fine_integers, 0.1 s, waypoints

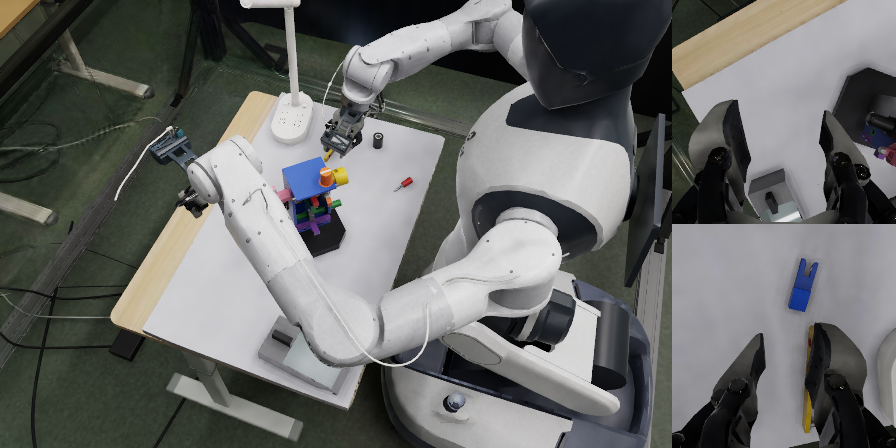R 449 -161 82, 19 34 -92, 98 -13 15, 30. L 592 207 301, 47 -25 -84, -43 -90 2, 54. Camera 110 743 1244, 19 -51 -84, -94 -35 0
44895,-16130,8177,-22038,-19787,-5666,3028,59177,20741,30127,28130,-6341,8108,5441

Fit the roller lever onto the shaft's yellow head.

46457,-18041,7396,-22731,-19988,-3446,3060,62349,18390,33767,29361,-5602,6545,5536
